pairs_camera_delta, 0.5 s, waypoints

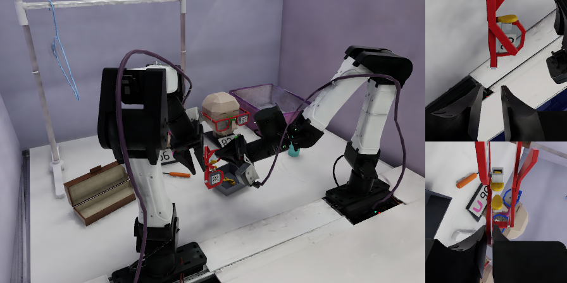R 21 42 917, -90 35 25, -43 -72 -55, 4. L -36 62 804, 40 75 53, 92 -33 -22, 23. Camera 610, 1 -87 -49

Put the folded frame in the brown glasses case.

R: grip=-4 | L: position x=+5 y=+15 z=+3 rotation rx=+2.6 ry=+0.4 rz=-1.7 grip=+1
